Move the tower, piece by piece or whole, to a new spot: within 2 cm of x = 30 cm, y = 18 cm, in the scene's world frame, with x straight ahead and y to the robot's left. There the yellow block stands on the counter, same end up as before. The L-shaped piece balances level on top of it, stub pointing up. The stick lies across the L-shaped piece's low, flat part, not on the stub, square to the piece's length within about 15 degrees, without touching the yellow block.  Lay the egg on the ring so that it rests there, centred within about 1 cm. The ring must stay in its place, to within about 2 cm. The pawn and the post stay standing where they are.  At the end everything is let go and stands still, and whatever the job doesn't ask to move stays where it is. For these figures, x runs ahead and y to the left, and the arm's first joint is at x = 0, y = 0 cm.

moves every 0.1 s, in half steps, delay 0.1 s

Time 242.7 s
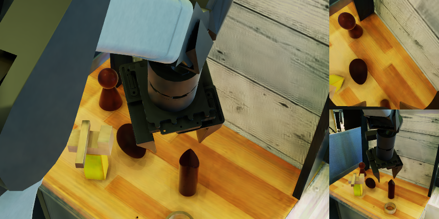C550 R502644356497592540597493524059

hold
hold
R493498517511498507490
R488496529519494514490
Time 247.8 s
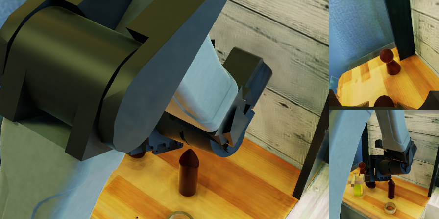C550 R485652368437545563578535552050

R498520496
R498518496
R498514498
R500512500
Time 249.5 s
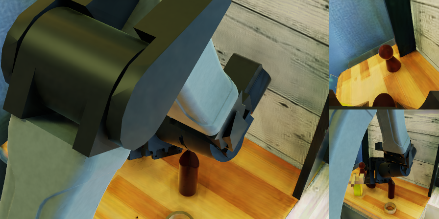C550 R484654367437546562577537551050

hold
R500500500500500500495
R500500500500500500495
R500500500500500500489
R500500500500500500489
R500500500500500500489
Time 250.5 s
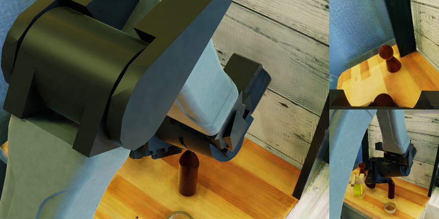C550 R484654367436545562577537552037

R509470511509500493505
R514448519515500489500
R518428527521500486500
R524400524521510482500
R528380522518518478500
R532380495514532479500
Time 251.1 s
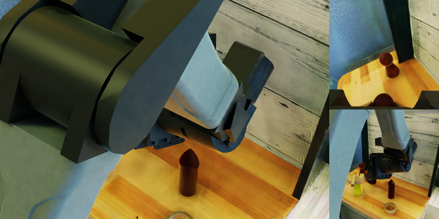C550 R486645370440544567580529552037

R531396467508542479500
R531430437503550484500
R538452423499552484500
R533470443499542488500
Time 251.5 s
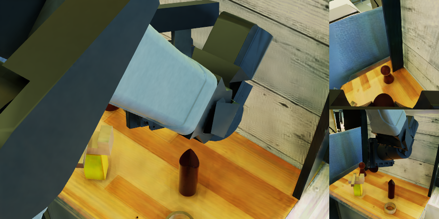C550 R489632363458546578591520537037

R537482443501542486500
R539490435501544484500
R529496439501536488500
R535500439501538486500
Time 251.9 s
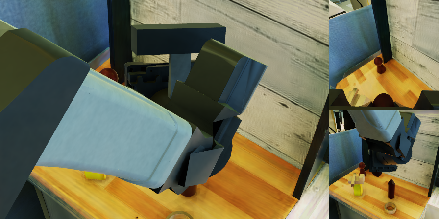C550 R493631353475548584597516519037

R541506438502542482500
R532506447501536484500
R534514447501538484500
R540520452502540482500
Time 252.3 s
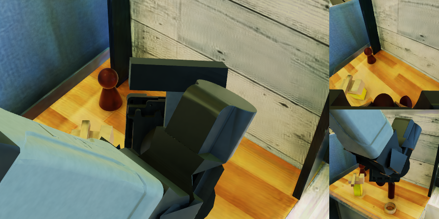C550 R496634345491550586599510504037

R542538446501544484500
R538544453499542486500
R536526471501532486500
R533524481501528486500
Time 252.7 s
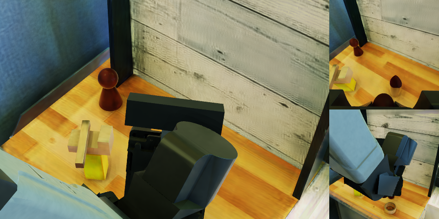C550 R500641338508552585599505487037

R527526486501526488500
R519526484499522492500
R511524485499518494500
R509516489501514494500
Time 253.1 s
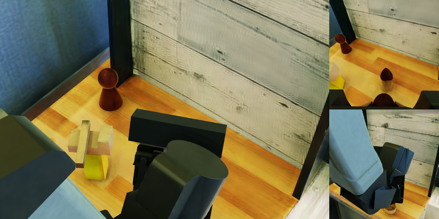C550 R503645336517552584598502478037

R507516491500512496500
R503518490498510498500
R501516490498508498500
R499518490498506498500
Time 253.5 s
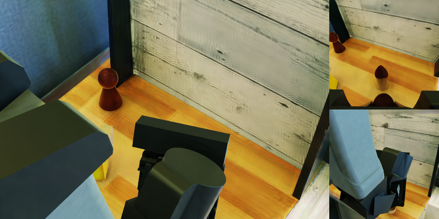C550 R505647336521552583597501475037

R497518488
R495514488
R495508488
R495504490
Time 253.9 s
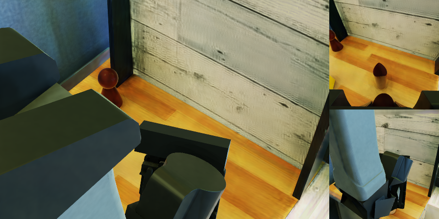C550 R505649336522552583597501474037

R495504488
R493506487
R493508487
R493506489
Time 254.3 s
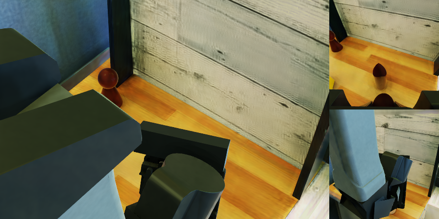C550 R504650335522552582596501474037

R498500496
hold
R500496502
R498496502
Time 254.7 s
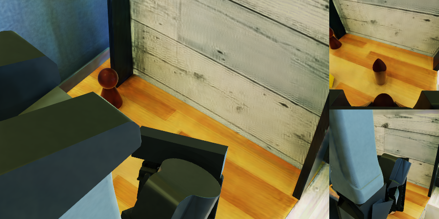C550 R504650334523553581596501472037

R500496502
R498496502
R500496502
R500496502
R500496502
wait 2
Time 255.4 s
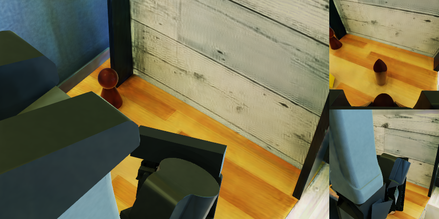C550 R504650335523553582596500473037

hold
hold
hold
R500504500498500500490
R500508500
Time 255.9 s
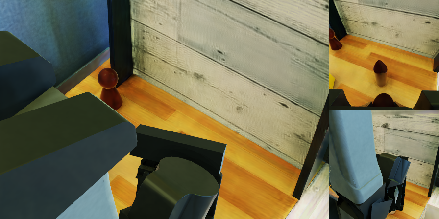C550 R504650335523552582596500473037

R500510500496498502490
R502512500
R502512500496498502523
R502512500496498502523
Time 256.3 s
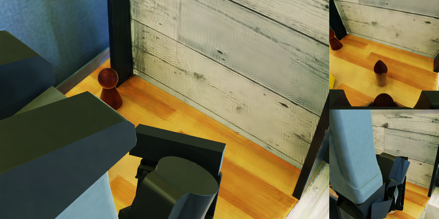C550 R504650335523552582596500473041

R502512500496498502517
R502512498
R502512498
R502510500
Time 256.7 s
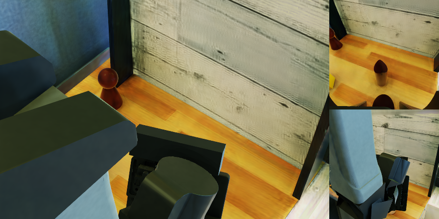C550 R504650335523553582596500473058

R502508502
hold
R498488496504500498500
R495474492508502497500
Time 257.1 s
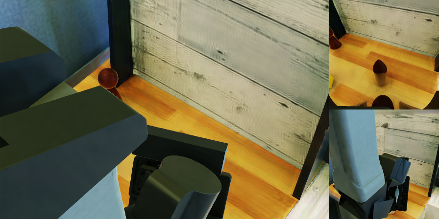C550 R504651335523553581596500473058

R489456483510504499500
R482444473510504503500
R484426471510502503500
R484420471509500507500
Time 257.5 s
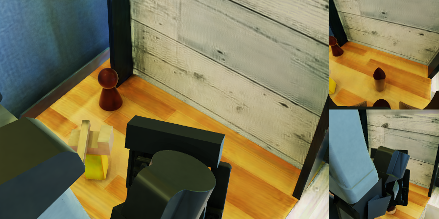C550 R506640335527545585596496472058

R477426470505498510500
R476432472501494510500
R476454478499494512500
R476472480497494512500
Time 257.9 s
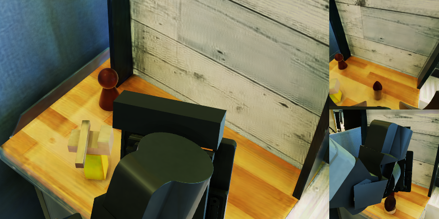C550 R506624333528538588596496472058

R476498482493496513500
R481508486493496511500
R487504491497498506500
R494496497
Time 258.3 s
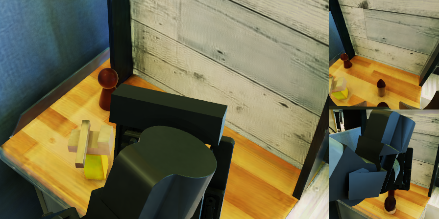C550 R503625331524543587596500473058

R498490498
R498488500
R500488500
R502490502
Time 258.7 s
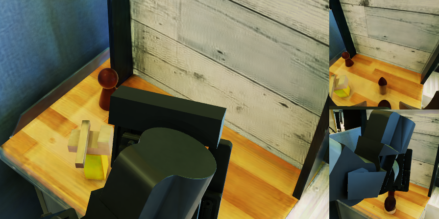C550 R502624330524543587596500473058

R502494500
hold
hold
hold
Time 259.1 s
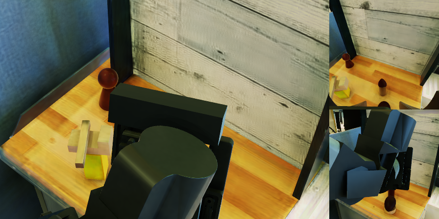C550 R503624330524542588596500474058

hold
hold
hold
hold
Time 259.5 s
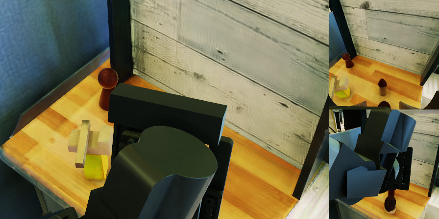C550 R503624330524542588596500474058

hold
hold
hold
hold
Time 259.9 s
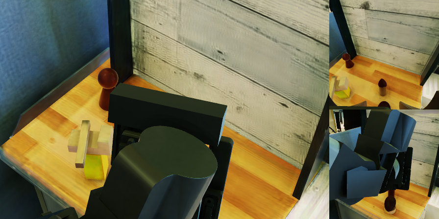C550 R503624330524542588596500474058

hold
hold
hold
hold
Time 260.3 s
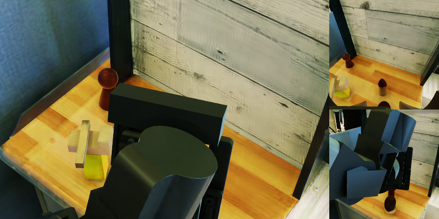C550 R503624330524542588596500474058

done
